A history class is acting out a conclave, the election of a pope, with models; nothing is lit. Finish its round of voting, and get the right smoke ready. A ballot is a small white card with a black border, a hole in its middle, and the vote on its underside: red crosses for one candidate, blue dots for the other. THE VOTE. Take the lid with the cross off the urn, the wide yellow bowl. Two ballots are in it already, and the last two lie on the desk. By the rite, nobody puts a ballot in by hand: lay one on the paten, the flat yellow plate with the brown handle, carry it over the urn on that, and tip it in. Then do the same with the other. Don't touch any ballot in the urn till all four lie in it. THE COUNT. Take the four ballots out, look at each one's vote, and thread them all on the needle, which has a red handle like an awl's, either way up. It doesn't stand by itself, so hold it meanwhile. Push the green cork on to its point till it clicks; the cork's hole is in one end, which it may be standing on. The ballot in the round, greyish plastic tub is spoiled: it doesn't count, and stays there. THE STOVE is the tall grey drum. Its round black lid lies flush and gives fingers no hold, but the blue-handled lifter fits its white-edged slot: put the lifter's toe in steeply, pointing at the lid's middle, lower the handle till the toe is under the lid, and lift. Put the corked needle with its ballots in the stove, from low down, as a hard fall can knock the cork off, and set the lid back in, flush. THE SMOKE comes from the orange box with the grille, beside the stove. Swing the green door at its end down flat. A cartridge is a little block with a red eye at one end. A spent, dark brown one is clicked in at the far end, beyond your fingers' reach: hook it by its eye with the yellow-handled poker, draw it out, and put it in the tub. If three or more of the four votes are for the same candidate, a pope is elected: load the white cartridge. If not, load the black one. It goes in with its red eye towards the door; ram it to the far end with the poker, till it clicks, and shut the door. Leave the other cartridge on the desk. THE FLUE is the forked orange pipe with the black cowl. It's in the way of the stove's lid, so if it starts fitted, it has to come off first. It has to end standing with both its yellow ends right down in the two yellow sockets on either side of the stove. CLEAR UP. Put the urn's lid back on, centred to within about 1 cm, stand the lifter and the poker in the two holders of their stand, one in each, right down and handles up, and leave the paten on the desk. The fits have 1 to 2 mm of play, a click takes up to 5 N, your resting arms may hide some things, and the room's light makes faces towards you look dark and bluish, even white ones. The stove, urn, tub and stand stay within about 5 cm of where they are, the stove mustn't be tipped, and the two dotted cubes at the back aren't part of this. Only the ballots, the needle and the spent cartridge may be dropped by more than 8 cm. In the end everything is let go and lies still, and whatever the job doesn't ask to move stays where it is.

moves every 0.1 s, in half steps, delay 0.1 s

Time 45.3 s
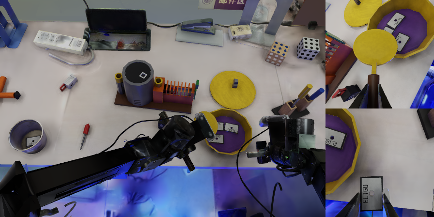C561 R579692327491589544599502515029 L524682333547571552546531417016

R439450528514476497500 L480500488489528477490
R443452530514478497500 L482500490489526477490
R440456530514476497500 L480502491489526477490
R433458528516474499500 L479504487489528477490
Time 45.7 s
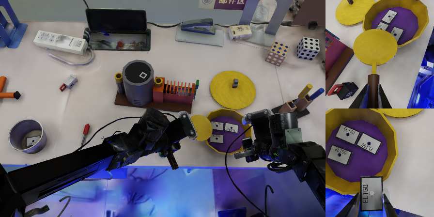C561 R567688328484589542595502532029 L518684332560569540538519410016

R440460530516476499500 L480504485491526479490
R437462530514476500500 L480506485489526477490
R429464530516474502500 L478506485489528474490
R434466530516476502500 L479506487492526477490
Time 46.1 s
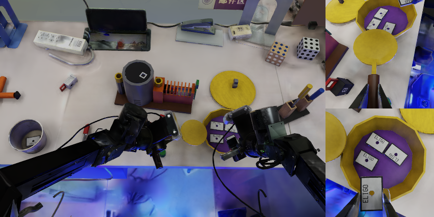C561 R554685328477590538588501548029 L512687331572564527529508405016

R430468531515474505500 L489504486493524481490
R423470532515472505500 L492504486492522483490
R429470530515474505500 L493504484493518484490
R436472531518478505500 L499500487497512489490
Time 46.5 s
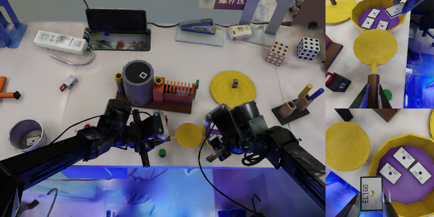C561 R542685328471590533578502563029 L508689331578560518521502402016

R441474531517482506500 L507496487499510493490
R446474530517482506500 L509494489499508493490
R453472532517486506500 L509494489499508493490
R461472532517490506500 L509492489499506493490
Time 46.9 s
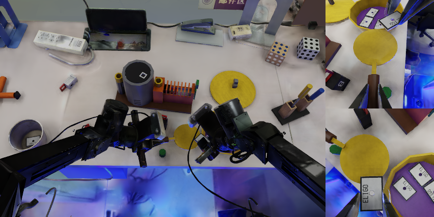C561 R534685329467590530570502571029 L508690331579559517519502402016

R465474530515492507500 L507494490499506493490
R470474529515492507500 L506496492499504496490
R470474529515492507500 L503498494
R471474531517494506500
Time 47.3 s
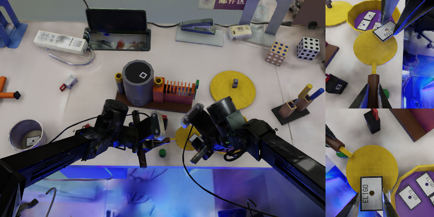C561 R531686329465590528566502575029 L509689330581557515517501401016

R470474529517494506500
R471474528515494507500
R478472529515496507500
R484472529515498507500
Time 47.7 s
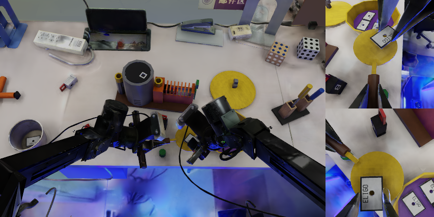C561 R528686329464590526563502577029 L509689330581557515517501401016

R485472528515500507500
R485472528515502507500
R485472528515502507500
R487472529515500507500
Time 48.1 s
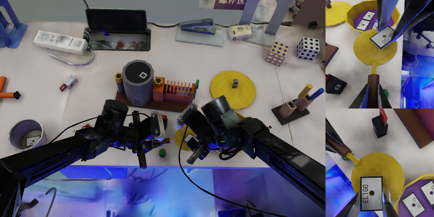C561 R527685330463589527563502578029 L509689330581557515517501401016

R491478522513502504500
R497486514507502502500
R498492507
R500496503
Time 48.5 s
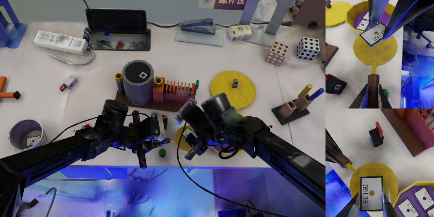C561 R526683332462587532563499577029 L509689330581557515517501401016

hold
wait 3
R500510500
R499518501
R500522500
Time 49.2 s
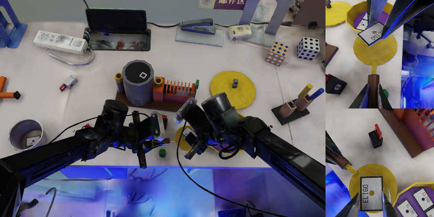C561 R526683333462586533563499577029 L509689330581557515517501401016

R500518500
R500516500
R500518500
R500522500
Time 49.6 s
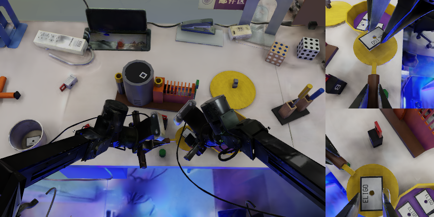C561 R526686333462586533563499577029 L509689330581557515517501401016

R500522500
R500516500
R500508500
R500506500
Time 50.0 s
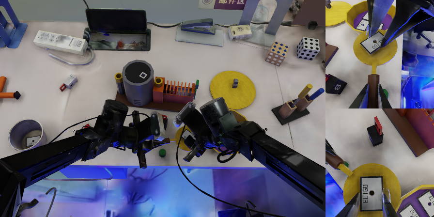C561 R526688333462586533563499577029 L509689330581557515517501401016

R500506497
R501506499
R501506499
R501504499
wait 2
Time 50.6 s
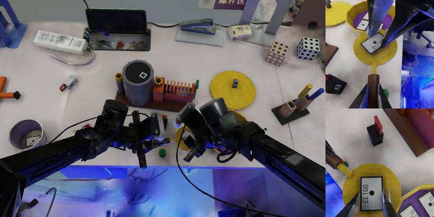C561 R526689333462587532563499577029 L509689330581557515517501401016

hold
R500500500500500500514
R500500500500500500514
R500500500500500500510
hold
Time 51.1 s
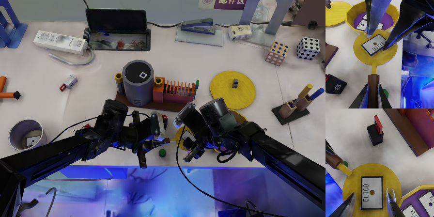C561 R526689333462587532563499577042 L509689330581557515517501401016

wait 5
R501476499
R503450500
R521434510
R539436518
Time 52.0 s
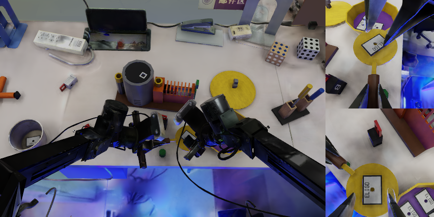C561 R527682334462586533564499577042 L509689330581557515517501401016

R535462511
R534464509 L518500499500492500490
R541458514 L538500499499484499490
R548452521 L552500502499474499490
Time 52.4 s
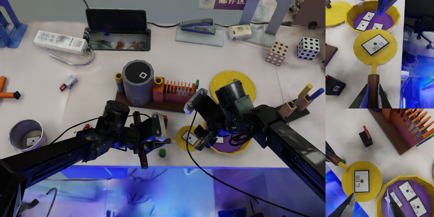C561 R535674338463587533565499576042 L512689328581557516519501402016

R544454516 L555502511499466499490
R538460511 L556504512500464500490
R535464511 L555504514500462500490
R531468509 L548500515500466500490
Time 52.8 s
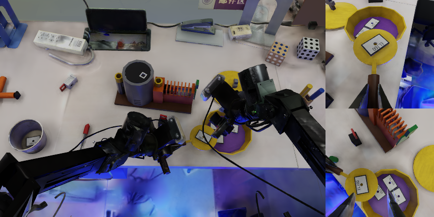C561 R544666342462586533565499576042 L523690328576557530536501407016

R529470510 L541496516500470497490
R527472508 L535498516500472497490
R524474508 L535498516501472499490
R521476505 L527494513504478504490
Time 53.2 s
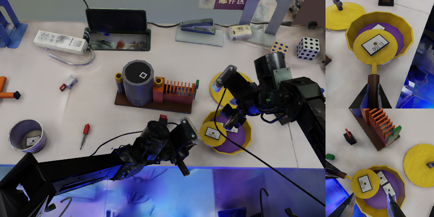C561 R549661344462587533565499576042 L531691329571557541550500413016

R520478506 L518488510505484509490
R518480505 L508486509507490521490
R515480505 L504486507508492531490
R514482503 L503486503511494540490
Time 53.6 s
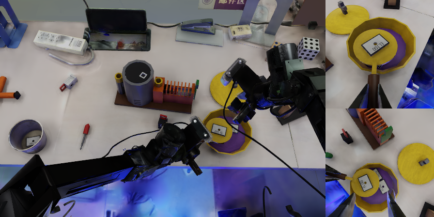C561 R554658346462587533564499576042 L535687329564561547554508416016

R511482503 L501488501512496541490
R511484503 L497488503512496544490
R510484502 L496486504512496544490
R508486500 L494484503512496544490
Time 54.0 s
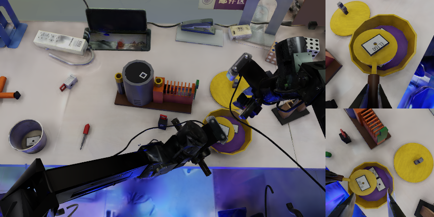C561 R556655347462587533564499577042 L538683329548571551550525417016

R507488502 L494486503511496540490
R503492500 L491492503511496531490
R501492499 L490494504509496527490
R501492499 L491492505509496527490
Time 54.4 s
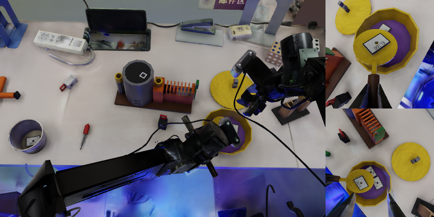C561 R558654348462587532564499577042 L538680328535577554544537419016

R503492500 L494488506509496527490
R501494499 L491492505508496520490
R501492499 L491494505508496517490
R503490500 L493494507507496516490
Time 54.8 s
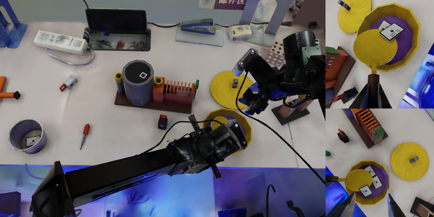C561 R559653349462587532564499577042 L539679328527578556540544420016

R501492499 L493494507507496513490
R500496497 L489498505505498509490
R497496497 L490498507504498507490
R497496497 L490498507506496506490
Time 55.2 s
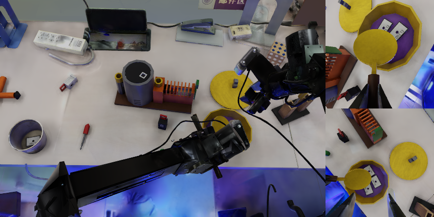C561 R560652349462587532564499577042 L539678328524579557538546420016

R497496497 L491496508504496504490
R494496497 L493498507
R496498499 L497500503
hold
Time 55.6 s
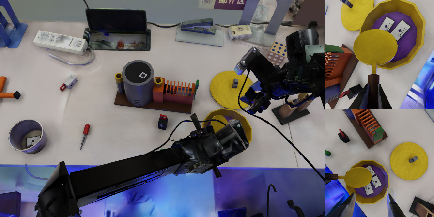C561 R559652349462587532564500577042 L538678328522578558538548421016

hold
hold
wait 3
L480502502503492494490
L462504503503486489490
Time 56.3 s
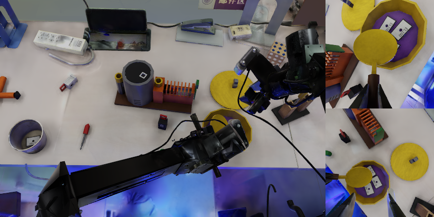C561 R559652349461587532564500577042 L537679328521578559539549422016

L441498504505476479490
L432488510505470470490
L456486509505476476490
L456486509505476476490
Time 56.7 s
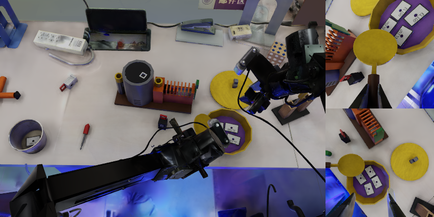C561 R559652349461587532564500577042 L525679329520575563555545430016

L442490506505474473490
L450488506505478479490
L450486509506476477490
L439490506505474473490
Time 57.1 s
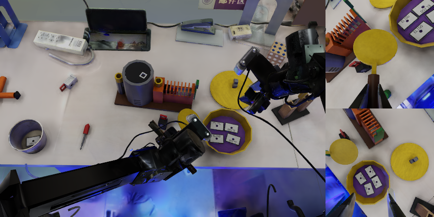C561 R559652349461587532564500577042 L516678329520571568568540439016

L452492505503478477490
L450492509506476477490
L441498504506474475490
L450498503503478480490
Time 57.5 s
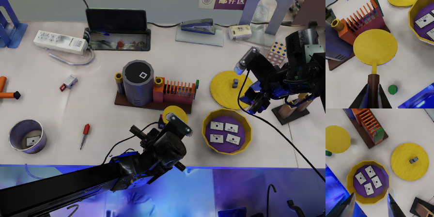C561 R559652349461587532564500577042 L504678329518567572581532450016

L452500508506476477490
L443512505505474473490
L449512505505478479490
L453516509505478479490
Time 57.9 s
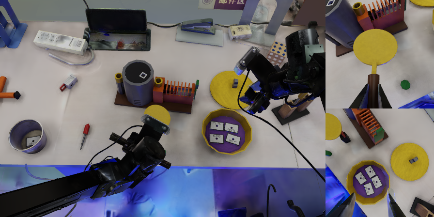C561 R559652349461587532564500577042 L494680330514564576590523464016

L449526507505478476490
L449530505505478479490
L456534503505480479490
L456540506506480477490
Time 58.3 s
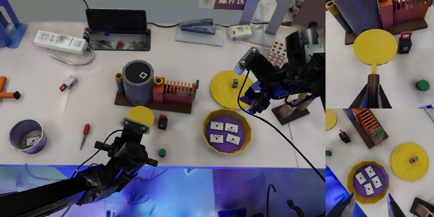C561 R559652349461587532564500577042 L484686330511561578596514476016

L453542506506480477490
L465540506506484480490
L477538505506488483490
L484536504503490486490
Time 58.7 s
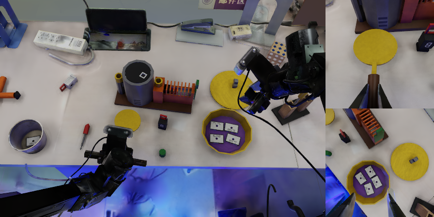C561 R559652349461587532564500577042 L476695331507558581599506487016

L490530504503494489490
L496524504503496492490
L501522501502500493490
L503514500
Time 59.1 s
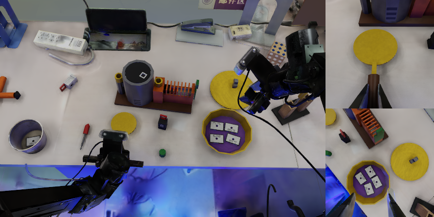C561 R559652349461587532564500577042 L474701332507557582599503490016

L503512500
L503512500
L501516499
L501516499
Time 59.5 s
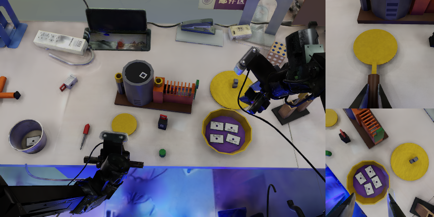C561 R559652349461587532564500577042 L474703332507557582599502490016

L501516499
L503510500
L503504500
hold
